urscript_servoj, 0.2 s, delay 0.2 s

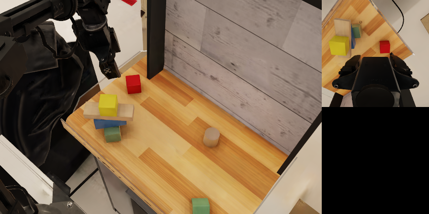R joints 29 10 17 -9 62 -102, 293 138 129, 13 -12 -98, 71 71 1, 51. Camera 33 -195 597, 42 36 -83, 65 -76 0
servoj([0.5011, 0.1679, 0.2908, -0.1532, 1.0746, -1.7875])
rq_move(4)

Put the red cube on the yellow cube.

servoj([0.4756, 0.3391, 0.2181, -0.1574, 0.9759, -1.8349])
rq_move(0)
